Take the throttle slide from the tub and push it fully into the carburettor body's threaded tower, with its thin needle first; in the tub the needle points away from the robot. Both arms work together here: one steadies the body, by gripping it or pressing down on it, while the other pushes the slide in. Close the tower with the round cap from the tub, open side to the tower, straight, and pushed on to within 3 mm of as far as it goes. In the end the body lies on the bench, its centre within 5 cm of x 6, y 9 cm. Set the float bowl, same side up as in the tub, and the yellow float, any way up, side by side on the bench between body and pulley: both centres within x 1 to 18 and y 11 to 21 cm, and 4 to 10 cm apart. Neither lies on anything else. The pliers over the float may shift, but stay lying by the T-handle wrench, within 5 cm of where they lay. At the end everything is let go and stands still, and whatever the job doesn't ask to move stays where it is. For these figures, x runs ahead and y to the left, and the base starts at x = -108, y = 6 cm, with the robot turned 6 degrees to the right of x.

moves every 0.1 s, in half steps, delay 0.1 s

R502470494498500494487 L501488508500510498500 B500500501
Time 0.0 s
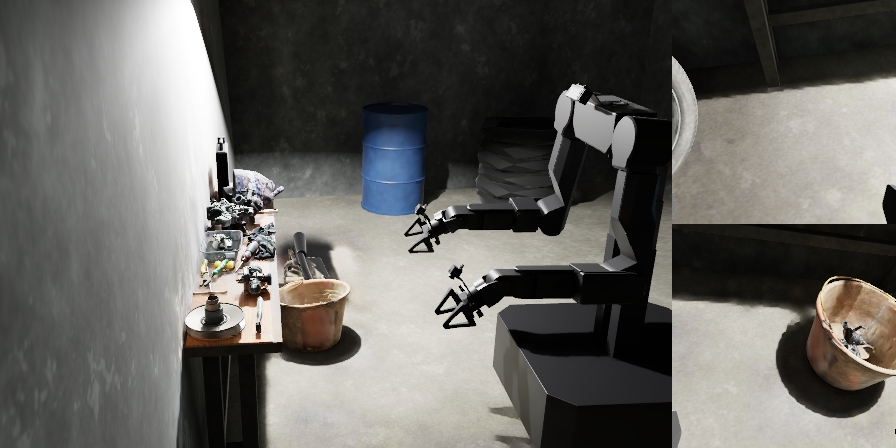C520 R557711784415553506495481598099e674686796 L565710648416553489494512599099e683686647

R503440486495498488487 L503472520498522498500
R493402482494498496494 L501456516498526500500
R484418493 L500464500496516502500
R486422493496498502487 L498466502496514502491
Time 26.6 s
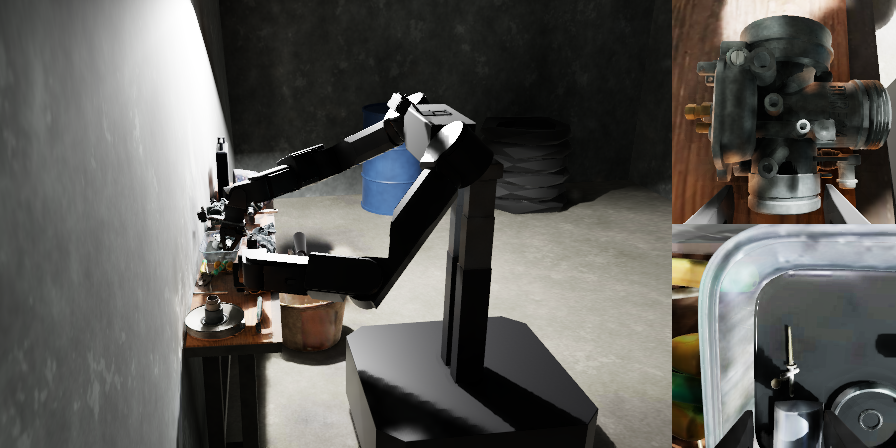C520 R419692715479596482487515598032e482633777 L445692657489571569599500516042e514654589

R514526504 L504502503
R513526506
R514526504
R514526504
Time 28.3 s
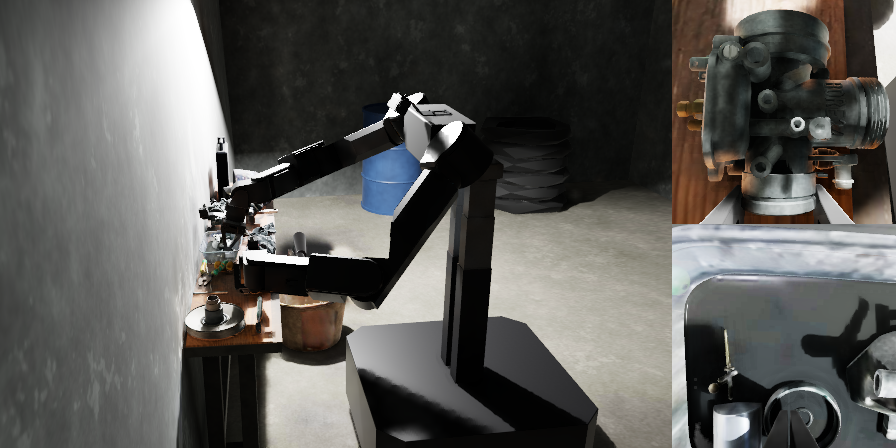C520 R417692723473596494487502599001e482631779 L445692657489571569599500516032e514654589

R495516507503500507505
R492510499500500516500
R491506495499498518500
R491500493497498518500
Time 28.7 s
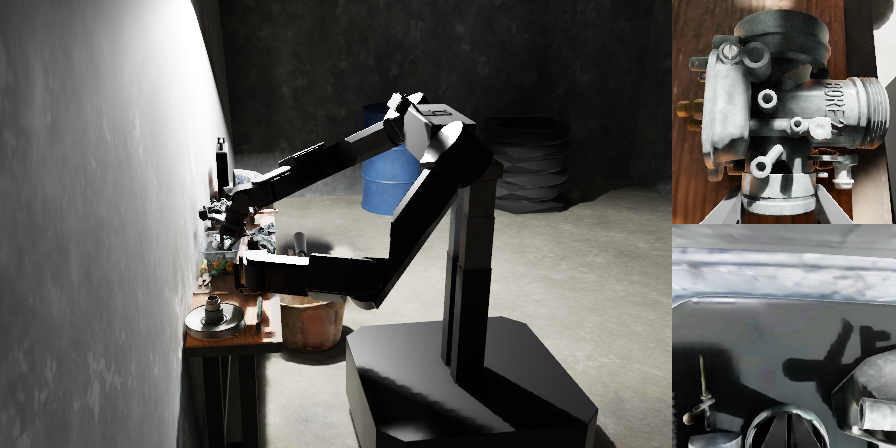C520 R415695724465593495488501599002e483633779 L445692657489571569599500516032e514654589

R487492492497498518500
R489492490498498516500
R495496491499498508500
R496496489499498508500
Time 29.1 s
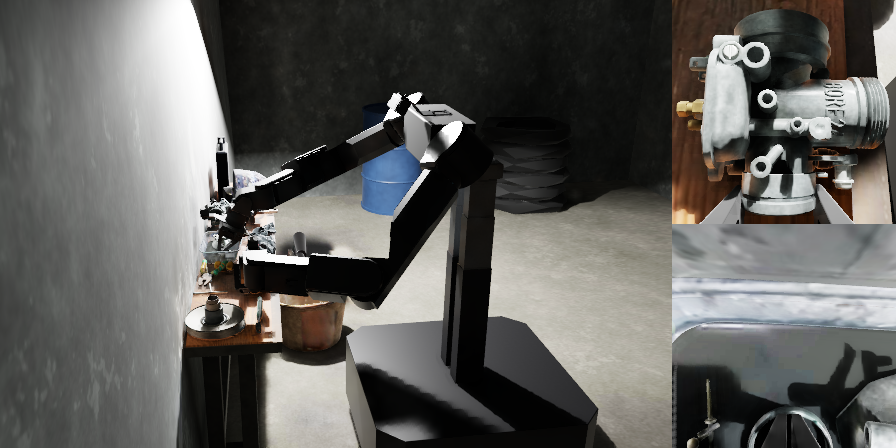C520 R412695724456590494487501599002e484635780 L446692657489571569599500516032e514654589

R490494488500498514500
R495496491501498508500
R503498492
R501494494e504508501
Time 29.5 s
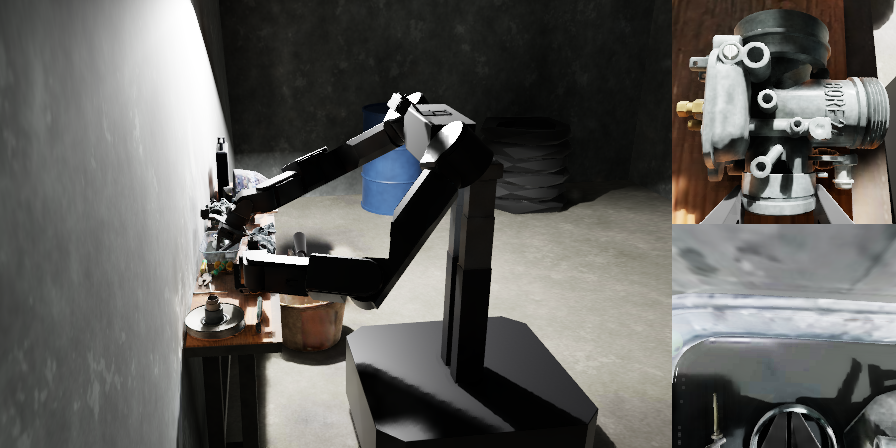C520 R411695723451587494487500599002e484636779 L446692657489571569599500516032e514654589

R501494496e506508501
R503498494
R503498496
hold
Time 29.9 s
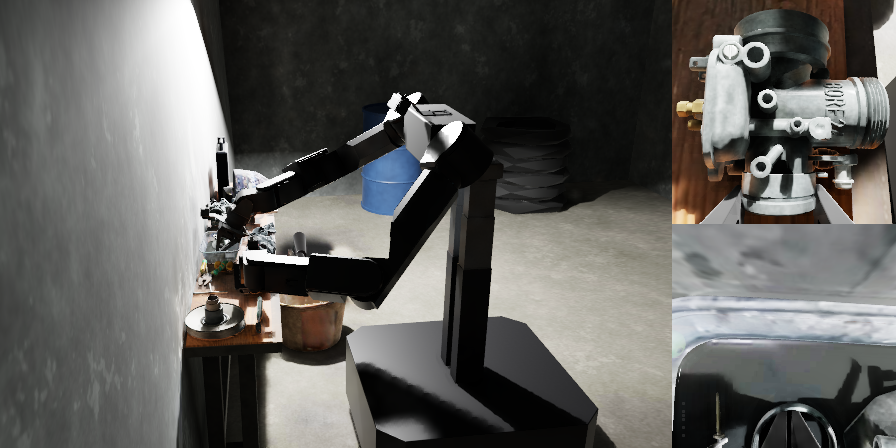C520 R411694722451587494487500599002e485637779 L446692657489571569599500516032e514654589

hold
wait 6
R502482498
R508466499
R513464492494498487511
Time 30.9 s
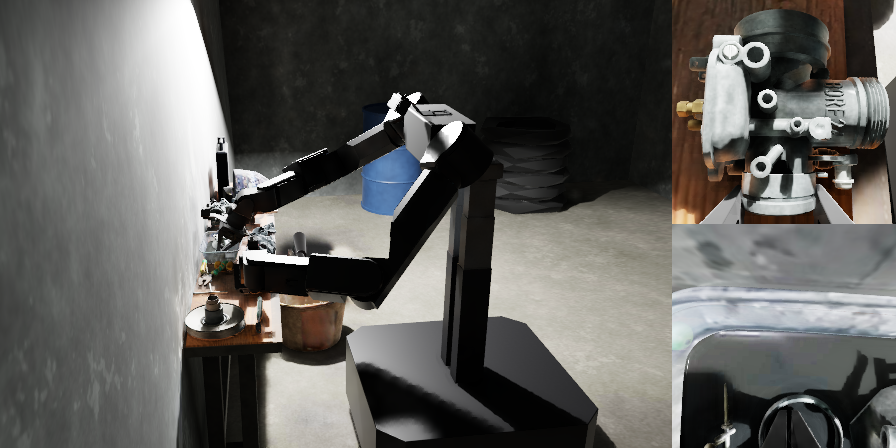C520 R412694721452587493486500599002e485637779 L446692657489571569599500516032e514654589

R517470494492498475511
R498470502494502487506
R494474501496502489513
R506484499495500481513
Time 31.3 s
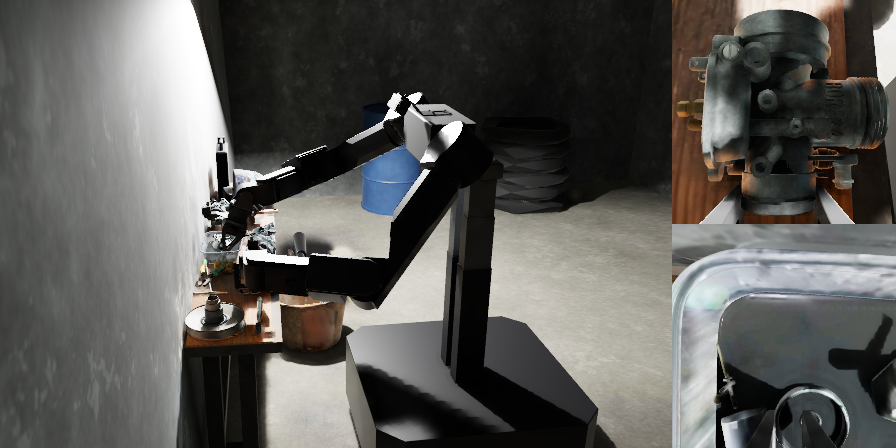C520 R418691719466593488485507599015e484635780 L446692657489571569599500516032e514654589

R500482500494500485507
R495484503496502489500
R493488503497504493509
R492490501497504493509
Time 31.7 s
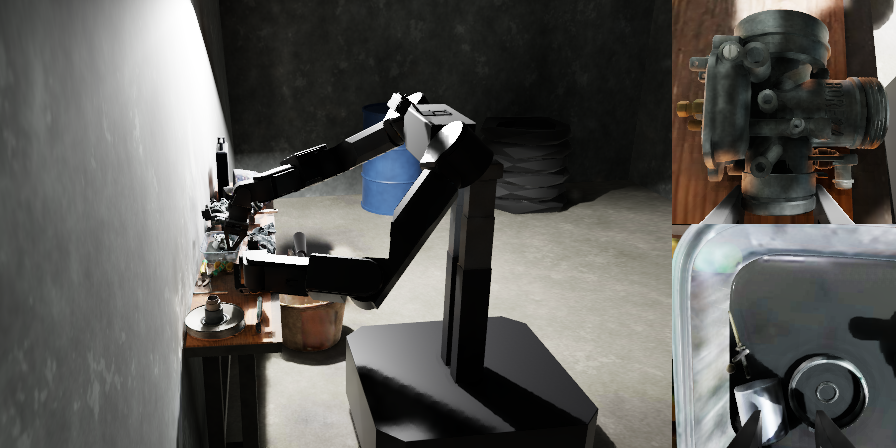C520 R421691718477596485485512598026e484634780 L446692657489571569599500516032e514654589

R497492495497502493505
R493492495499500496500
R490492497
R488490500
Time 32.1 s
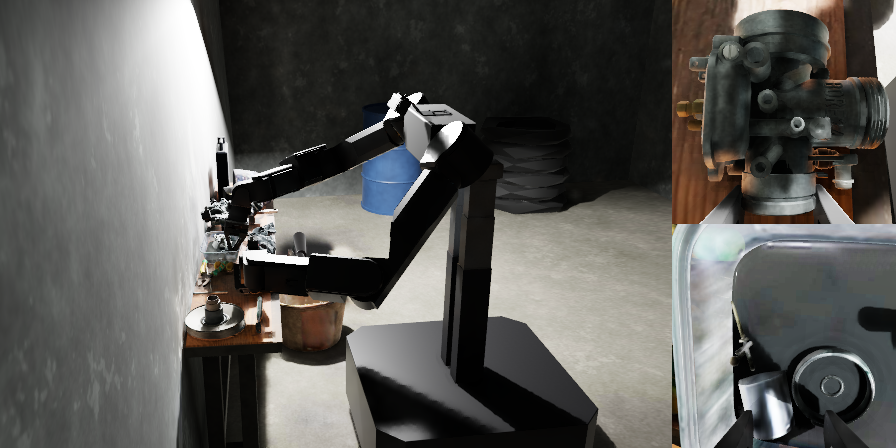C520 R422692717481597483485514598032e483634779 L446692657489571569599500516032e514654589

R490490503
R490490501
R490490501
R492490501
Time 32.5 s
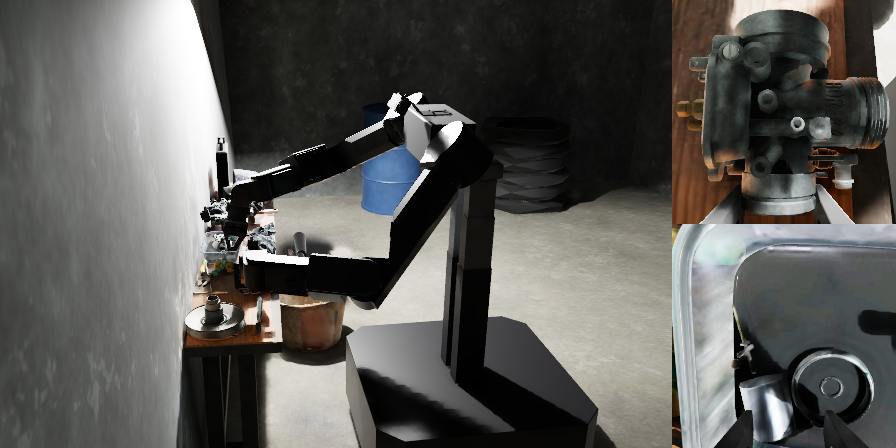C520 R422692717482597483486514598032e483634779 L446692657489571569599500516032e514654589

R496494499
hold
hold
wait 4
R497498510500500500486
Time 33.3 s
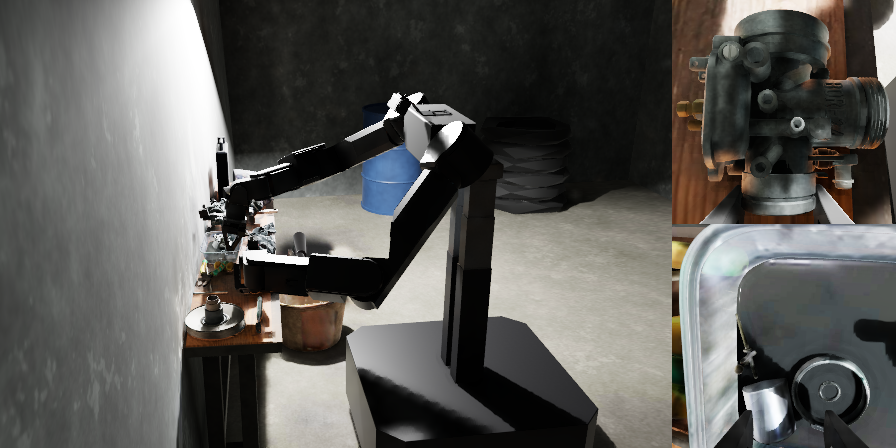C520 R421691717481597483486514598032e482633779 L446692657489571569599500516032e514654589

R493498519500500500486
R488496529500502500481
R487494534500504500489
R489494531
